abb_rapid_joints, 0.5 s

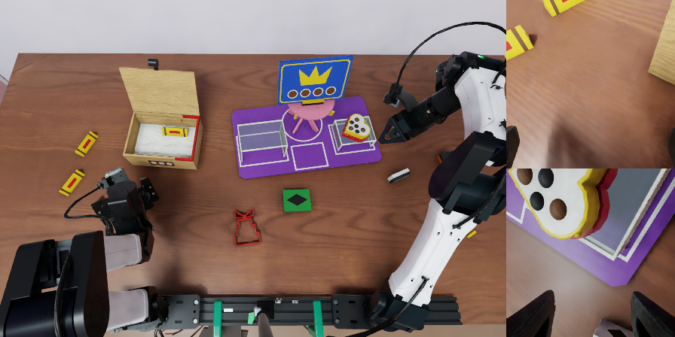R joints -18 139 124 -88 -22 -51, 419 -322 95, -8 42 -91, 49 -78 -40, 49. L joints 10 91 11 42 -22 -7, 287 370 38, 64 51 -58, 53 -83 -14, 94. Camera 67 36 793, 35 -1 -94, 0 -100 1
T_ROB_R: MoveAbsJ [-17.5,139.5,124.3,-87.8,-22.0,-51.2], vmax, fine, tool0;
T_ROB_R: g_MoveTo 48.5;
T_ROB_L: MoveAbsJ [9.6,91.1,10.7,41.7,-22.1,-7.4], vmax, fine, tool0;
T_ROB_L: g_MoveTo 93.9;

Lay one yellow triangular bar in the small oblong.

T_ROB_R: MoveAbsJ [-19.5,138.0,122.5,-88.5,-19.5,-35.1], vmax, fine, tool0;
T_ROB_R: g_MoveTo 48.0;
T_ROB_L: MoveAbsJ [17.6,100.6,17.2,46.4,-28.2,-15.4], vmax, fine, tool0;
T_ROB_L: g_MoveTo 94.8;
